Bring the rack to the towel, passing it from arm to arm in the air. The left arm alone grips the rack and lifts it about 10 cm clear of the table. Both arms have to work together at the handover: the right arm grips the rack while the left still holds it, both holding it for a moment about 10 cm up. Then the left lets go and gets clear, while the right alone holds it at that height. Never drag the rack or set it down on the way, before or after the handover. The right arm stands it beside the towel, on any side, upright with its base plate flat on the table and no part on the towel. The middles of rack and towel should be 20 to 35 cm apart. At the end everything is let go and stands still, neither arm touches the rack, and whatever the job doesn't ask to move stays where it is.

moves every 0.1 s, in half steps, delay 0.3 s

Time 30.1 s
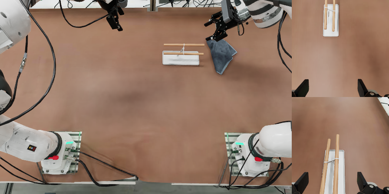C571 R577698405429571502502499600088e638596298 L471664393529596499497500400088e391594290

hold
hold
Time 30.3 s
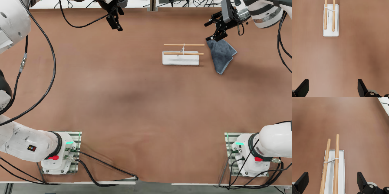C571 R577698405429571502502499600088e638596298 L471664393529596499497500400088e391594290

hold
hold
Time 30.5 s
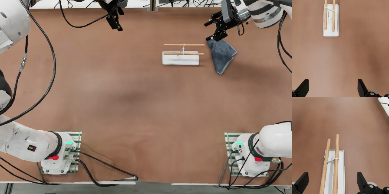C571 R577697405429571503502499600088e638596298 L471664393529596499497500400088e391594290

hold
hold
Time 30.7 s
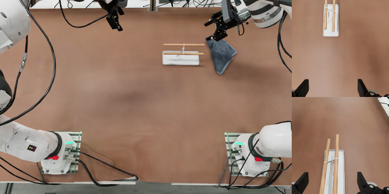C571 R577697405429571503502499600088e638596298 L471664393529596499497500400088e391594290

hold
hold
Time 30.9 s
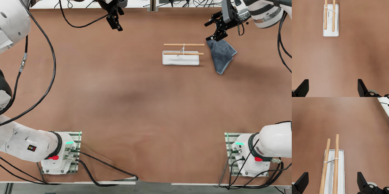C571 R577697405429571503503499600088e638596298 L471664393529596499497500400088e391594290

done
